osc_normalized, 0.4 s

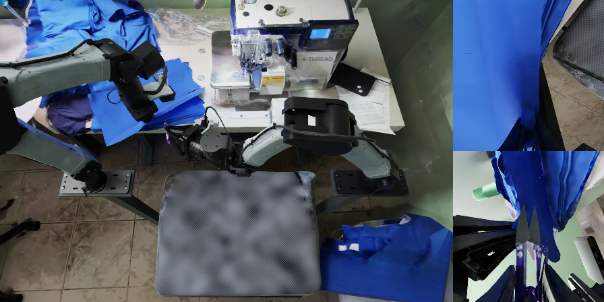R 133 180 69, 52 85 -12, -31 6 -95, 22. L 178 254 76, 0 1 -100, -80 -60 0, 9. Camera -218 8 748, 39 1 -92, 0 -100 -1

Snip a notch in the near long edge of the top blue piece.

[0.006, -0.003, -0.002, 0.000, 0.000, 0.000, 0.56, 0.000, 0.000, 0.000, 0.000, 0.000, 0.000, 1.00]
